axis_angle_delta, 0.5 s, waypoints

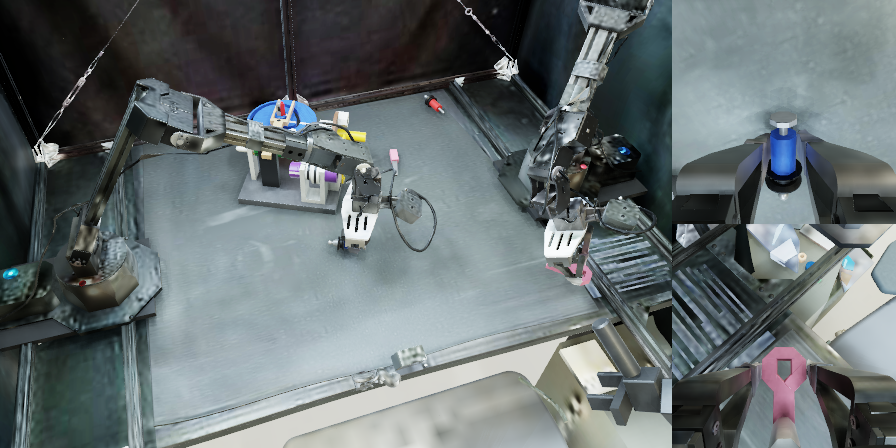R -258 -359 70, -38 -37 -85, -71 71 1, 39. L -48 -7 26, -1 -1 -100, -92 39 0, 17. Camera -712 228 864, 64 -19 -74, -29 -96 0

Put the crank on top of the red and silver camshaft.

right position: -0.1 0.1 0.0; gripper: 0.0
left position: -0.2 0.2 -0.4; rotation: 0.01 0.01 -1.00 18.4; gripper: 0.0
